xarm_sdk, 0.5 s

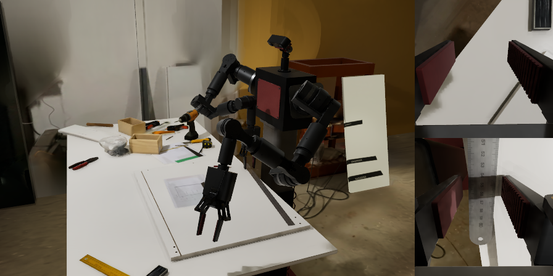R 110 6 36, 0 0 -100, 99 -11 0, 40. L 591 669 147, 34 26 -91, 61 -79 0, 54. Camera 935 1615 851, -32 -88 -34, -94 34 0
right.set_servo_cartesian([110.4, 6.1, 35.9, -179.8, -0.2, 83.8])
right.set_gripper_position(399)
left.set_servo_cartesian([590.7, 669.1, 147.4, 180.0, -25.1, 37.4])
left.set_gripper_position(540)

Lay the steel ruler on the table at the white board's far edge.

right.set_servo_cartesian([109.9, 6.3, 30.3, -179.8, -0.2, 83.9])
right.set_gripper_position(414)
left.set_servo_cartesian([590.7, 669.1, 147.4, 180.0, -25.1, 37.3])
left.set_gripper_position(560)
